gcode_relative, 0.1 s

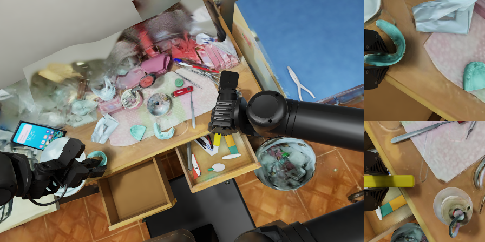R 256 -283 48, -4 12 -99, -53 -84 -8, 22. L 301 183 38, 6 -8 -99, -84 -55 0, 22. Camera 178 -237 769, 22 9 -97, -36 -92 -16

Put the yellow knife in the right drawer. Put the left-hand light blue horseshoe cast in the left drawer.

T1 G91 G1 X-3.8 Y-0.8 Z1.5 A0.5 B0.1 C2.2 S0.0
T2 G91 G1 X-5.9 Y-0.8 Z1.5 A0.1 B0.0 C0.7 S0.0
